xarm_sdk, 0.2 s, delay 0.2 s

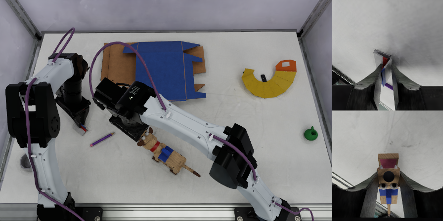R 249 90 121, 15 18 -97, 82 -57 2, 32. L 325 325 16, -34 26 -91, 70 -58 -42, 14. Camera -25 -3 869, 42 1 -91, 0 -100 -1
right.set_servo_cartesian([249.4, 89.8, 121.2, 178.7, -13.8, 55.3])
right.set_gripper_position(311)
left.set_servo_cartesian([325.2, 324.9, 15.8, -155.0, 0.7, 50.8])
left.set_gripper_position(139)

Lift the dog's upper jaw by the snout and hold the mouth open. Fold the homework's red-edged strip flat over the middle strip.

right.set_servo_cartesian([249.7, 94.1, 129.7, 179.3, -15.9, 55.1])
right.set_gripper_position(260)
left.set_servo_cartesian([329.0, 320.8, 12.9, -156.7, 0.4, 50.7])
left.set_gripper_position(161)
